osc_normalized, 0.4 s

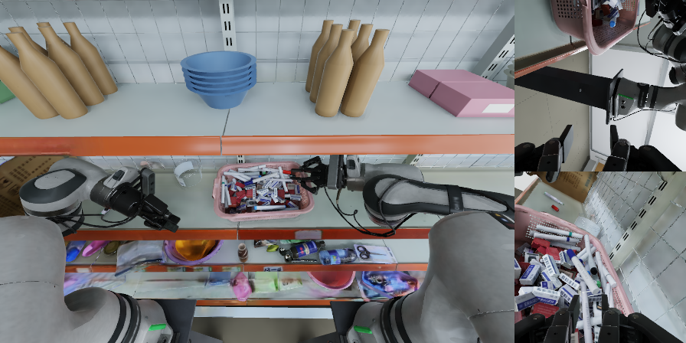R 441 -130 132, 38 86 -34, 85 -18 50, 28. L 234 248 136, -31 -88 -35, 2 -37 93, 45. Camera -29 2 622, 70 1 -71, 1 -100 -1

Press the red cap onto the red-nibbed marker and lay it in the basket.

[-0.056, -0.298, -0.003, -0.038, 0.061, -0.114, 0.37, 0.042, 0.191, -0.126, 0.080, -0.185, 0.035, -0.01]
